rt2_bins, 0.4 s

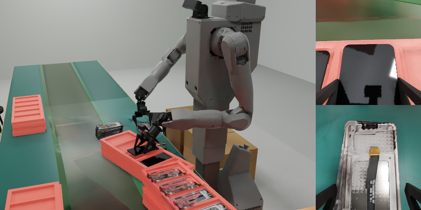R 352 -273 47, 7 58 -81, 99 -14 -1, 89. L 510 183 114, 74 30 -60, 35 -94 -4, 77. Camera 951 1707 943, -31 -89 -34, -94 33 0

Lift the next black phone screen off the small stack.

0 129 128 128 127 128 128 71 128 128 128 127 129 127 0
